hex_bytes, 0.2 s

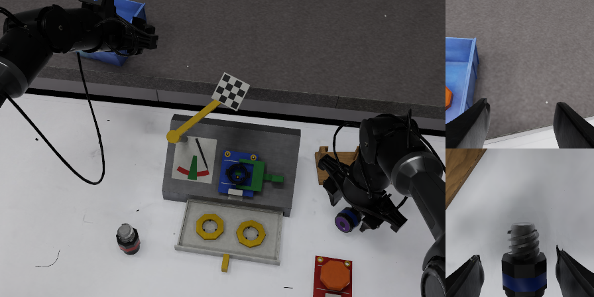R 217 725 387, 3 100 3, 66 1 -75, 56. L -146 537 625, 37 58 72, 91 -8 -40, 50. Camera 758, 0 81 58, 100 0 0

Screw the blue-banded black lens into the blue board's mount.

8007FF7FA8077FF8016F58008008008008008007FB
